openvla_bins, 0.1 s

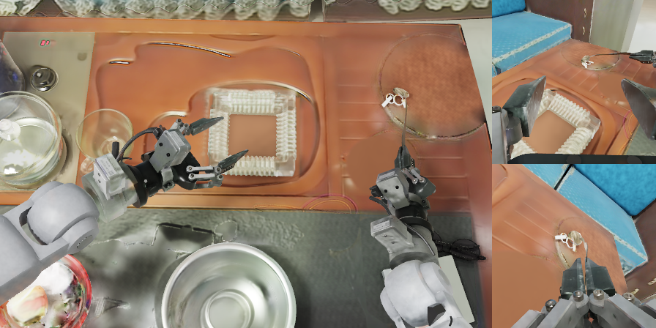R 286 -26 1114, 10 -74 66, 72 -40 -56, 5. L -24 -45 994, 79 -42 45, 57 76 -31, 70. Camera 1125, 0 -37 -93

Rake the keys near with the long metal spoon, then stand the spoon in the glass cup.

127 129 128 128 128 128 0 128 128 128 128 128 128 203
